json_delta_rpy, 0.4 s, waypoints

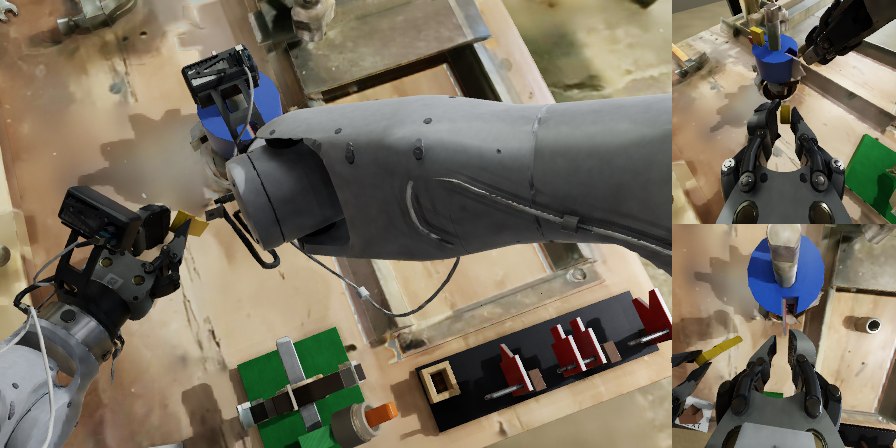R 536 32 135, 53 9 -84, 16 -99 0, 15. L 487 147 132, 66 -65 -38, -70 -71 0, 13. Camera 223 42 798, 30 -9 -95, -29 -96 0

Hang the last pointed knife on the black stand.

{"right": {"position": {"x": 12.4, "y": 0.0, "z": -25.9}, "rotation": {"roll": -0.1, "pitch": 0.4, "yaw": 0.5}, "grip": 0.14}, "left": {"position": {"x": -0.1, "y": 0.0, "z": -0.1}, "grip": 0.00}}
